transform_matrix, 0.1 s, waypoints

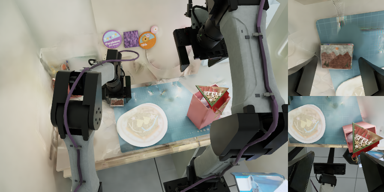R 277 -215 301, 47 2 -88, 2 -100 -1, 87. L 416 39 17, 35 -7 -94, -16 -99 1, 78. Camera -114 32 702, 60 -13 -79, -22 -98 -1
right matrix: 0.883 0.019 0.469 0.277 0.010 -1.000 0.022 -0.215 0.470 -0.015 -0.883 0.301; gripper: 0.087
left matrix: 0.923 -0.165 0.347 0.416 -0.150 -0.986 -0.069 0.039 0.354 0.011 -0.935 0.017; gripper: 0.078

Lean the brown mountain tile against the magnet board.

left matrix: 0.924 -0.163 0.347 0.414 -0.151 -0.987 -0.061 0.040 0.352 0.004 -0.936 0.017
